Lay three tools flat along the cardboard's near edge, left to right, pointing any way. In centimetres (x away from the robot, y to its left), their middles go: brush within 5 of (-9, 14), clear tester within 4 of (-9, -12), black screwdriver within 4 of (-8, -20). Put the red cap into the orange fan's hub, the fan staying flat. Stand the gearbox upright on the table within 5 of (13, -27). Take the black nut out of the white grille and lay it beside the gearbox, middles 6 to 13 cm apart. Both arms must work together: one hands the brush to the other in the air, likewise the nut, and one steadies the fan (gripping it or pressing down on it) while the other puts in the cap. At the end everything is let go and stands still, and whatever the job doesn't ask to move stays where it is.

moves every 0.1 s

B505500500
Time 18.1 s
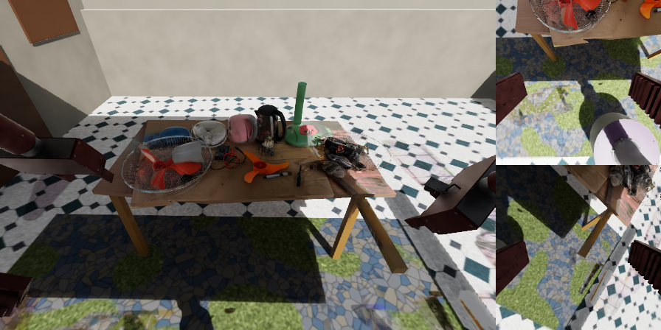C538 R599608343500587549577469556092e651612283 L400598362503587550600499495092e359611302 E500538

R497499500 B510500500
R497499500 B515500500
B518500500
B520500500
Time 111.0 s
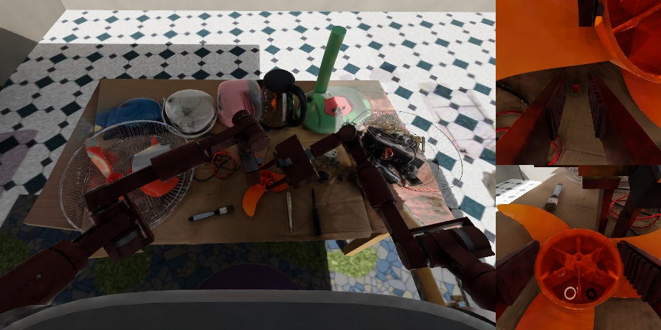C559 R509683345418551475471501596067e593641276 L496691351505600501529500404019e421621295 E500558

hold
L500500500500500500492
L500500500500500500492
hold
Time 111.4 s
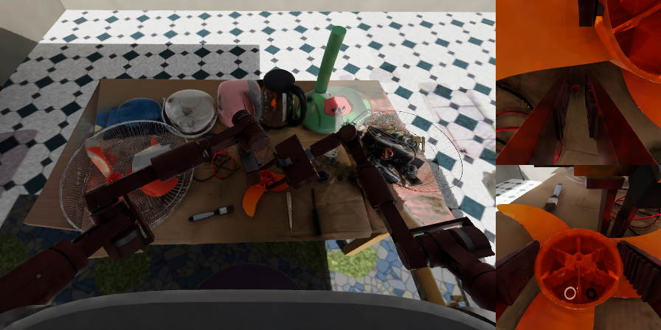C559 R509683345418551475471501596067e593641276 L496691351505600501529500404013e421621295 E500558

hold
hold
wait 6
L500500500500500500495
L500500500500500500495
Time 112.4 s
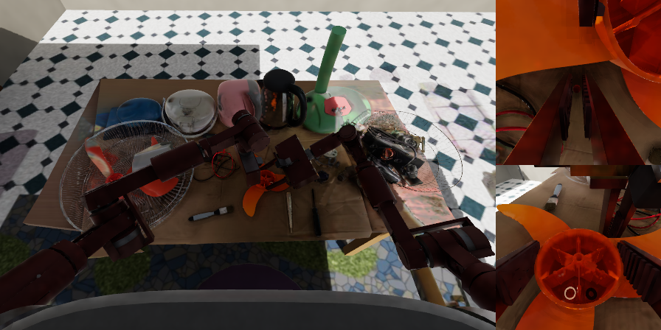C559 R509683345418551475471501596067e593641276 L496691351505600501529500404007e420620296 E500558

hold
hold
hold
hold
hold
hold
hold
hold
hold
L500501500
hold
hold
hold
hold
hold
hold
hold
hold
hold
hold
hold
hold
hold
hold
hold
hold
hold
L500499500
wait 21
L500499500
L500498500
L500498500
Le496495506
Le496495505
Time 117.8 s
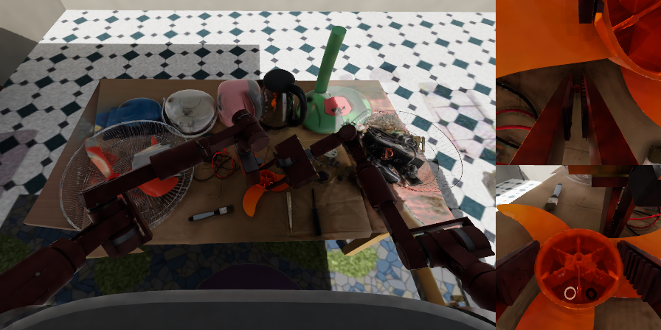C559 R509683345418551475471501596067e593641276 L496691351504600501529500404005e420620296 E500558

hold
hold
hold
hold
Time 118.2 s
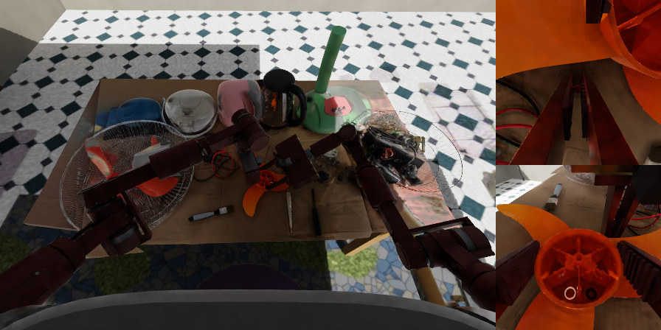C559 R509683345418551475471501596067e593641276 L495691352504600501529500404005e418620297 E500558

L501491500502499494500
L500483500503498489500
L498480501504497487500
L499479501505497486500
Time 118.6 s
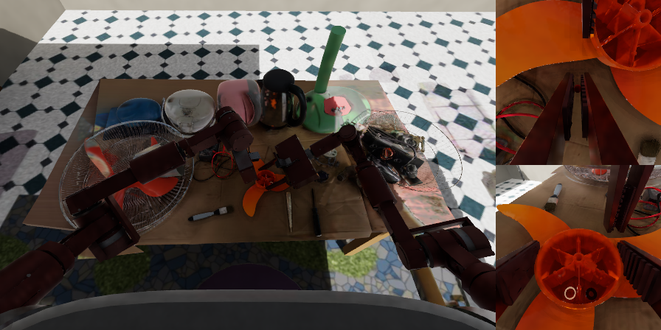C559 R509683345418551475471501596067e593641276 L496683352520598507532500405005e409624294 E500558

L503481497505497486500
L507484494504497486500
L513492490503498489500
L517498488503498492500
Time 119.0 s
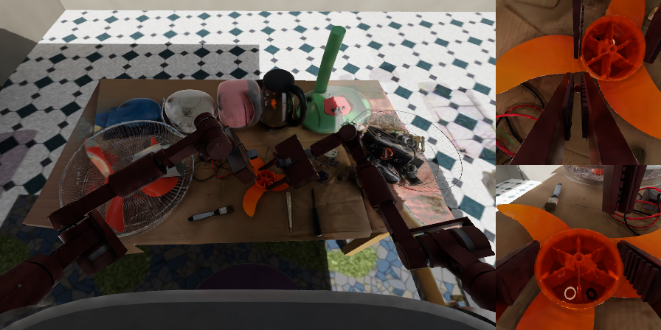C559 R509683345418551475471501596067e593641276 L500677350537592514536500407005e401630288 E500558

L519501487503498493500
L519502487502498494500
L518502487502498494500e499507490
L518501488502498494500
